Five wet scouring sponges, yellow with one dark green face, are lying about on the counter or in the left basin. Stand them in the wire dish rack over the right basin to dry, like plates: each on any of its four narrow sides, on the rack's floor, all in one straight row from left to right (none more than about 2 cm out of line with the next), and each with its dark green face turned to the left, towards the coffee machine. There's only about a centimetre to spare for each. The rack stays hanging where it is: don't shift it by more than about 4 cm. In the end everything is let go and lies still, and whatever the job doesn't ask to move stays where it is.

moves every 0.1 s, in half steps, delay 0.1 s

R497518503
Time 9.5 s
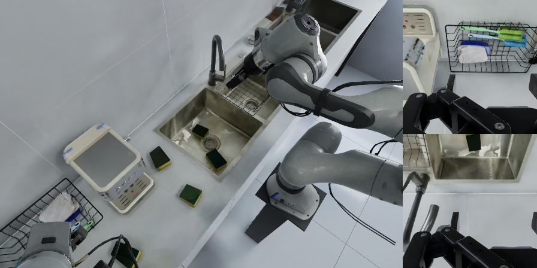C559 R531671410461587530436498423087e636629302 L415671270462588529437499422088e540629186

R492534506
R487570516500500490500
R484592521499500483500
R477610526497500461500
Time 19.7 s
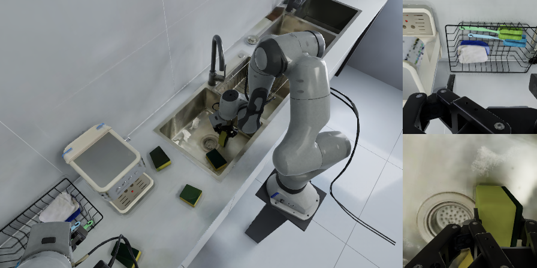C559 R532797426500600500592500461040e571631403 L415671270462588529437499422088e540629186

R513394503503508497490
R526374510507518497490
R533370515509528495490
R547374524515540496490
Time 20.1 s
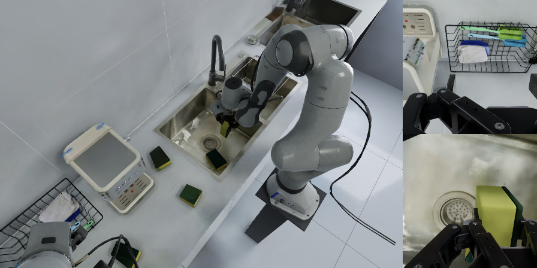C559 R535774429501600505587502451040e580616387 L415671270462588529437499422088e540629186

R558380530519552495490
R568396540527562499490
R573408546531568501490
R583430562529570505490
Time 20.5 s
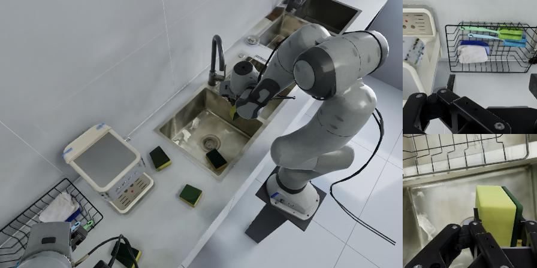C559 R547749438507597521558513420040e582603360 L415671270462588529437499422088e540629186

R587442573526570510490
R587464592517566515490
R583480600512562518490
R577504608501556520490
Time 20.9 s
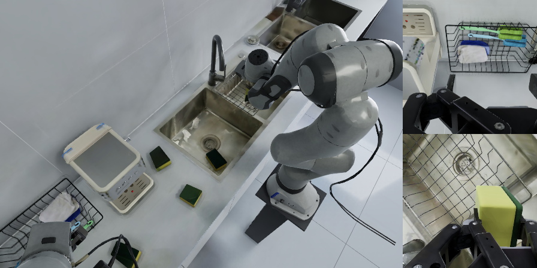C559 R565738456513594532507531405040e584602355 L415671270462588529437499422088e540629186

R574518610494548518490
R566528611485542517490
R562534612483538517490
R558544610478536518490
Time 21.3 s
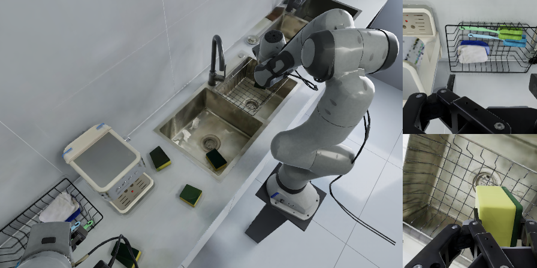C559 R581742479510597523468525409040e593608375 L415671270462588529437499422088e540629186

R558548610479536515490
R552556602479534512490
R548562595480532511490
R534564570483522508490
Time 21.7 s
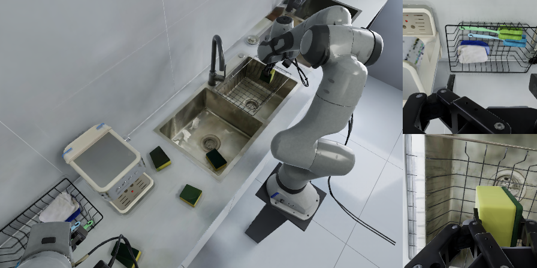C559 R594754501504600507442508419040e601623397 L415671270462588529437499422088e540629186

R524560552488514504490
R508542522494508502490
R502530509
R499510498
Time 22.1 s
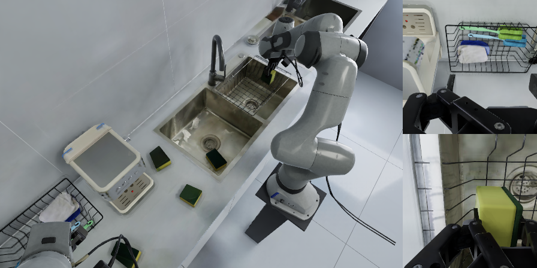C559 R598766510501600500434500425040e603637409 L415671270462588529437499422088e540629186

hold
hold
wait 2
R497510497
R495524497497500500490
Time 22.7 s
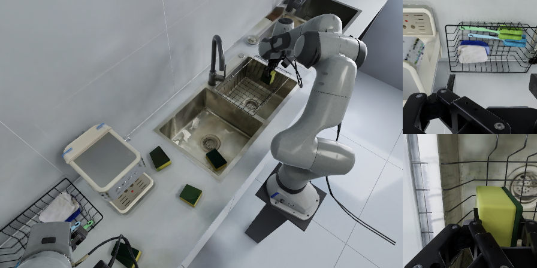C559 R598767510501600500434500425040e603638410 L415671270462588529437499422088e540629186

R494532499
R497530505
R501518504
R501514502
